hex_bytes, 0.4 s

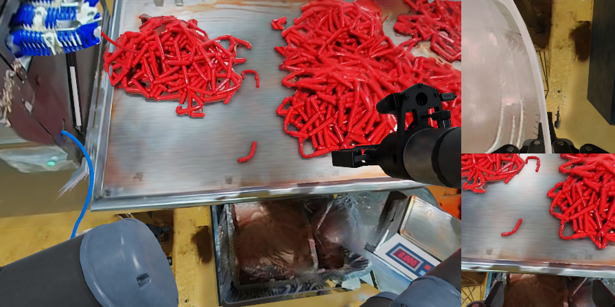R 283 463 253, -8 87 48, 99 0 17, 88. L -180 982 86, -9 100 -1, 99 9 14, 5. Camera 879, 7 88 46, 100 -8 0

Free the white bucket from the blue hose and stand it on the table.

8008008008008008000007FB7AC7026FB7FC7FFFF6
